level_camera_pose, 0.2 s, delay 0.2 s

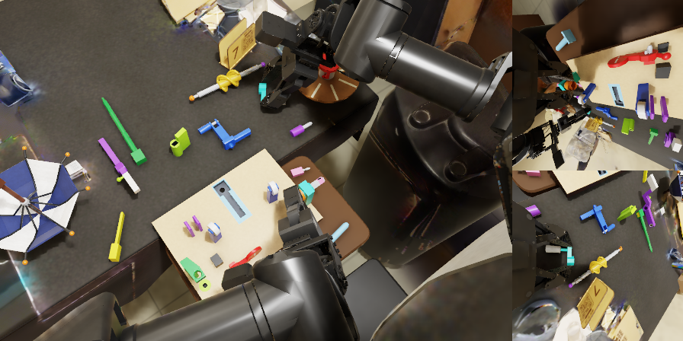R 17 774 554, -50 86 10, 3 -10 99, 46. L 77 717 278, 2 66 75, -44 -67 60, 23. Camera 787, 0 91 42, 100 0 0
R504694388450586510503490599046 L519679320502566575456433560023

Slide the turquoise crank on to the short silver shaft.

R505692388450586510503490599000 L519679320502566575456433560000
